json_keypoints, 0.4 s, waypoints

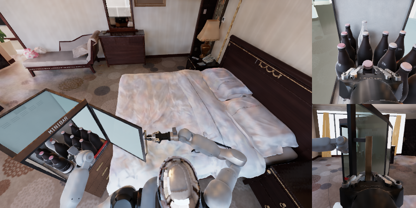R 388 151 419, -2 99 -14, 100 2 0, 17. L 314 739 309, 35 75 -55, 91 -42 1, 24. Camera -68 73 1261, 70 0 -72, 1 -100 1
{"right": {"points": [390.6, 32.6, 436.2, 369.6, 151.0, 419.4, 406.9, 151.8, 419.4]}, "left": {"points": [271.9, 648.4, 375.8, 333.9, 729.8, 309.4, 294.2, 748.1, 309.2]}}

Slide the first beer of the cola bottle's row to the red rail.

{"right": {"points": [392.7, 30.6, 437.2, 381.3, 149.2, 420.3, 401.3, 149.5, 420.4]}, "left": {"points": [270.0, 646.9, 364.6, 346.7, 720.8, 297.7, 278.5, 753.1, 297.7]}}
